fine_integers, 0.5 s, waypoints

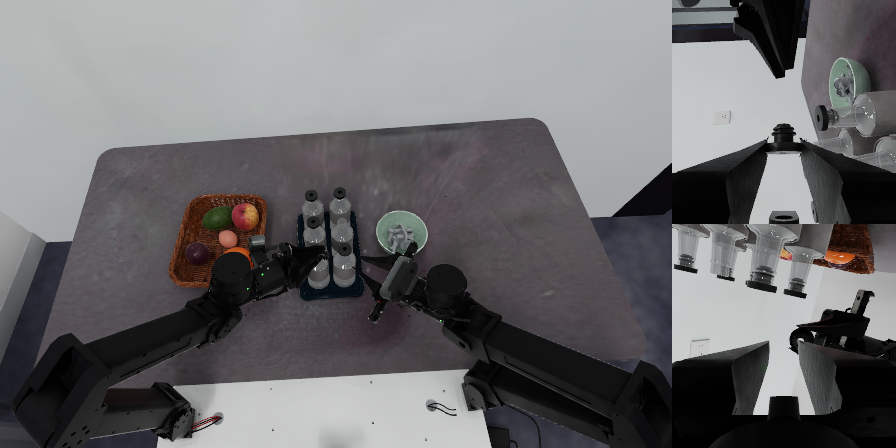R 236 -85 202, 62 77 -18, -78 58 -21, 24. L 265 -2 211, 44 -89 -12, -2 13 -99, 28. Camera -93 -15 920, 51 -3 -86, -9 -100 -1
23617,-8500,20163,-9343,15079,4889,2418,26479,-248,21052,-4441,20889,-18267,2791

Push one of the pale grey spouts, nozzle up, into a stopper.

27401,-16756,17616,-12977,18203,-442,2497,30941,-2623,20820,753,21506,-12125,0
